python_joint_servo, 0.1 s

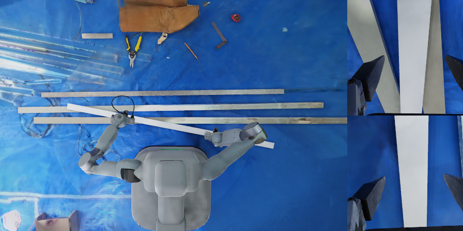R joints 12 36 -130 110 50 -25 18, 129 -322 66, 0 0 -100, 98 -19 0, 75. L joints 66 -32 7 -98 34 17 60, 262 342 77, 0 1 -100, -98 19 0, 75. Camera 387 -6 2408, -5 -1 -100, -1 -100 1
right.servo_j([0.211, 0.630, -2.271, 1.917, 0.877, -0.434, 0.309])
right.gripper.move(0.075)
left.servo_j([1.148, -0.560, 0.125, -1.711, 0.600, 0.301, 1.055])
left.gripper.move(0.075)

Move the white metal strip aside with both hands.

right.servo_j([0.176, 0.649, -2.253, 1.886, 0.886, -0.422, 0.315])
right.gripper.move(0.076)
left.servo_j([1.142, -0.580, 0.135, -1.682, 0.609, 0.289, 1.043])
left.gripper.move(0.076)
